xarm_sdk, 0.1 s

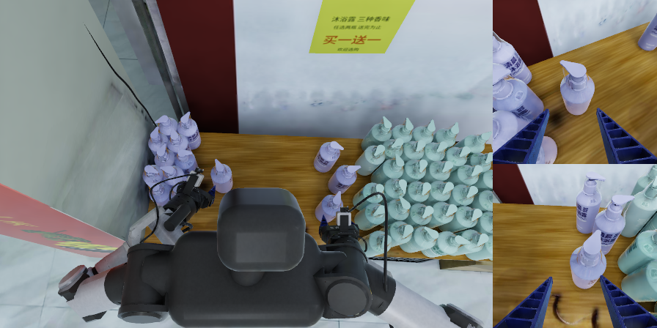R 211 -303 240, 79 4 -62, 5 -100 0, 62. L 334 139 242, 69 -37 -62, -47 -88 0, 63. Camera -40 3 1474, 34 -1 -94, -1 -100 0
right.set_servo_cartesian([210.6, -302.8, 240.5, 179.7, -51.9, 3.1])
right.set_gripper_position(508)
left.set_servo_cartesian([333.9, 138.6, 242.4, 179.6, -51.9, -28.0])
left.set_gripper_position(514)

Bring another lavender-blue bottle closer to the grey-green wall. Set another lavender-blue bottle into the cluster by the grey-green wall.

right.set_servo_cartesian([206.8, -312.5, 240.6, 179.8, -52.0, 2.2])
right.set_gripper_position(512)
left.set_servo_cartesian([334.9, 135.6, 241.4, 179.9, -52.0, -28.7])
left.set_gripper_position(520)
